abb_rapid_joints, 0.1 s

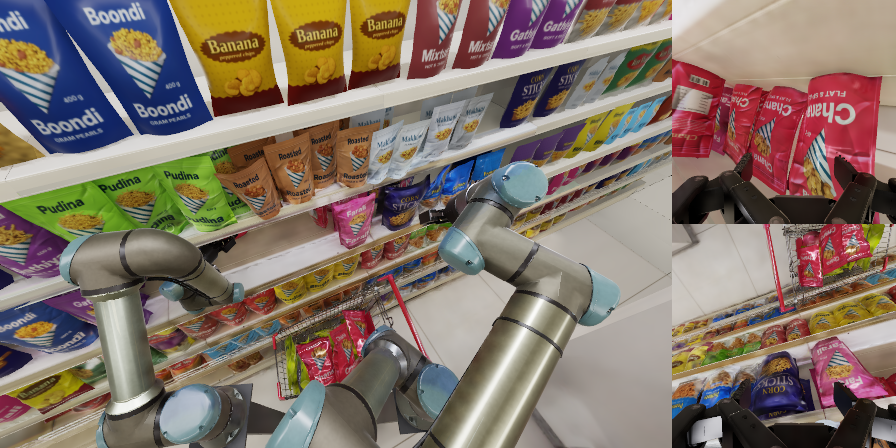R joints 44 -127 111 -96 -70 -42, 373 -366 425, 48 0 -87, -1 100 0, 87. L joints 94 -44 125 -251 -116 -10, 617 368 138, 92 -36 -17, 31 92 -25, 87. Camera -61 -57 972, 63 -3 -77, -7 -100 -2
T_ROB_R: MoveAbsJ [44.0,-127.0,111.0,-95.7,-70.1,-41.5], vmax, fine, tool0;
T_ROB_R: g_MoveTo 87.3;
T_ROB_L: MoveAbsJ [94.0,-44.2,125.1,-251.2,-115.6,-9.7], vmax, fine, tool0;
T_ROB_L: g_MoveTo 87.0;

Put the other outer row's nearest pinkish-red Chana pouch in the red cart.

T_ROB_R: g_MoveTo 87.4;
T_ROB_L: MoveAbsJ [99.7,-43.6,118.2,-251.3,-112.9,-7.1], vmax, fine, tool0;
T_ROB_L: g_MoveTo 87.6;
